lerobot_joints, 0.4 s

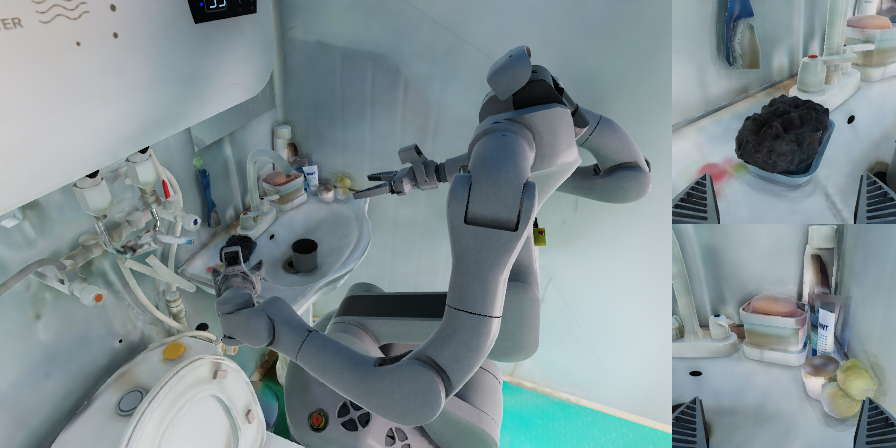R joints -144 5 9 -165 5 -24 6, 350 -268 238, 92 -2 -38, -3 -100 -1, 119. L joints 74 36 1 -104 -18 25 -49, 563 130 150, 55 -72 -41, -79 -61 1, 110. Camera 28 752 824, 31 -76 -56, -93 -38 0
{"right_j1.pos": -143.6, "right_j2.pos": 5.1, "right_j3.pos": 8.5, "right_j4.pos": -165.3, "right_j5.pos": 4.8, "right_j6.pos": -24.0, "right_j7.pos": 5.8, "right_grip.pos": 99, "left_j1.pos": 73.7, "left_j2.pos": 36.1, "left_j3.pos": 0.7, "left_j4.pos": -104.4, "left_j5.pos": -18.2, "left_j6.pos": 24.7, "left_j7.pos": -48.8, "left_grip.pos": 92}

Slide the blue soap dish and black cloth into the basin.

{"right_j1.pos": -143.6, "right_j2.pos": 5.1, "right_j3.pos": 8.5, "right_j4.pos": -165.3, "right_j5.pos": 4.8, "right_j6.pos": -24.0, "right_j7.pos": 5.8, "right_grip.pos": 99, "left_j1.pos": 72.7, "left_j2.pos": 35.9, "left_j3.pos": 1.0, "left_j4.pos": -103.3, "left_j5.pos": -18.0, "left_j6.pos": 24.1, "left_j7.pos": -49.2, "left_grip.pos": 92}
